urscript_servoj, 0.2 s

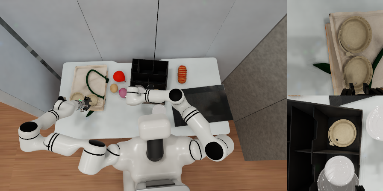R joints 106 118 32 46 76 -74 -6, 360 75 139, 28 -2 -96, -96 7 -28, 3. L joints -24 -43 -31 -95 -87 26 78, 342 389 124, 35 -10 -93, 91 -21 37, 23. Camera -40 37 1278, 34 0 -94, -4 -100 -1
servoj([1.8460, 2.0560, 0.5559, 0.8026, 1.3182, -1.2848, -0.1045]) # right
rq_move(242) # right
servoj([-0.4148, -0.7515, -0.5429, -1.6573, -1.5267, 0.4516, 1.3533]) # left
rq_move(161) # left

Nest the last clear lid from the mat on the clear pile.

rq_move(255) # right
servoj([-0.3797, -0.7475, -0.5666, -1.6588, -1.4818, 0.4812, 1.3160]) # left
rq_move(162) # left
